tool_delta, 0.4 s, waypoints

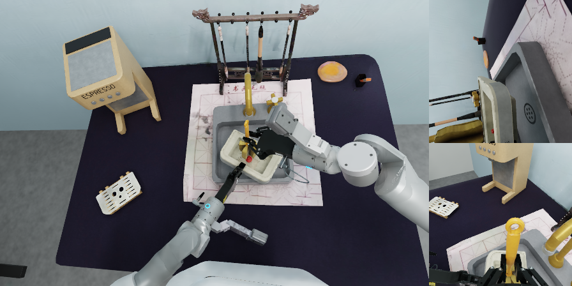R -1 581 226, -76 46 45, 50 -1 86, 10. L -32 746 180, 50 35 79, -19 94 -29, 23. Camera 860, -15 93 34, 99 16 0

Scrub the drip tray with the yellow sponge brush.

R463496469500500500490 L500500500500500500477
